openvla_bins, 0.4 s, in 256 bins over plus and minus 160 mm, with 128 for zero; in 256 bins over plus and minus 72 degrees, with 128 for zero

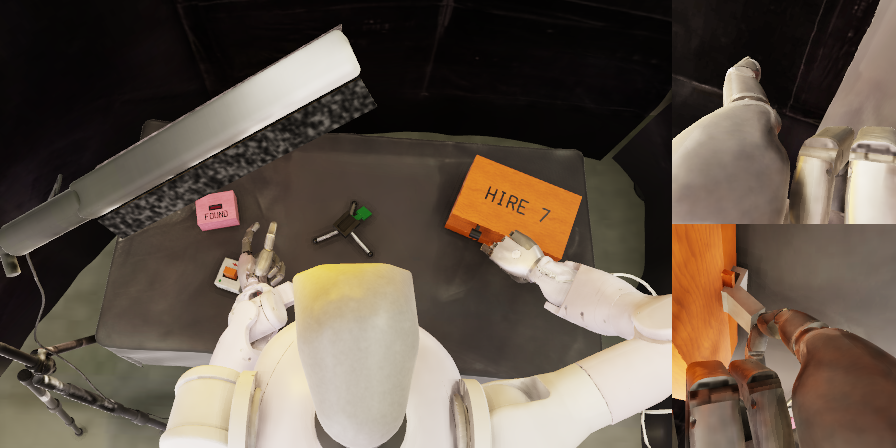R 378 78 1267, -1 3 100, 59 81 -2, 0, tips -32 -98 189, -31 -101 188, -18 -80 97, 2 -80 89, 20 -86 80. L -147 13 1207, 48 -85 24, -46 0 89, 93, tips -55 53 197, -54 164 195, -16 78 99, 5 79 94, 23 83 83. Camera 1272, -1 -34 -94

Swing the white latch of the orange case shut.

122 142 120 129 128 127 36 127 130 129 128 127 129 128 128 128 128 128 128 128 128 128 128 128 128 128 128 128 254 128 128 128 128 128 128 128 128 128 128 128 128 128 128 128
